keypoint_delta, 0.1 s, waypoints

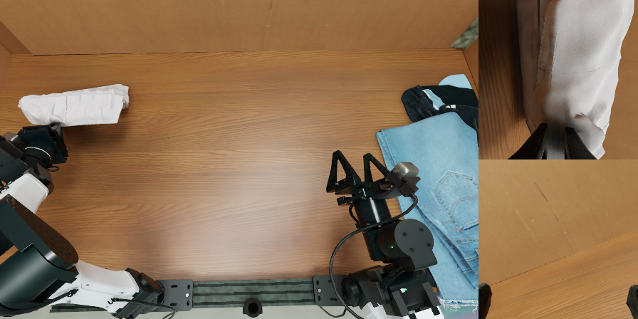R 231 536 206, -17 1 99, 86 49 14, 88. L -472 662 342, -7 44 90, -5 -90 44, 9. Camera 801, 0 94 35, 100 0 0

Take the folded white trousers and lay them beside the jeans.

R491475508507489500500501499 L520439507508484504506470516
